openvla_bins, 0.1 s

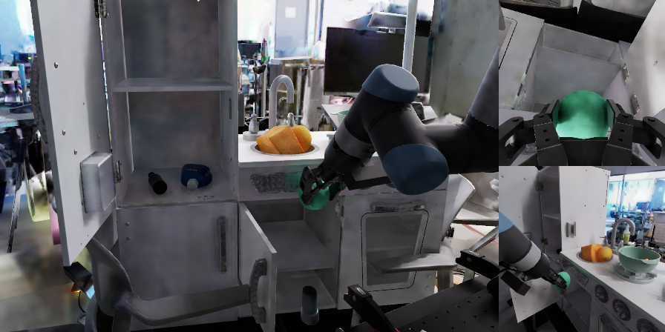R 141 58 849, -26 63 73, -90 12 -43, 51. Camera 494, 0 -96 -26

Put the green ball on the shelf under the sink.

122 138 144 130 134 128 33
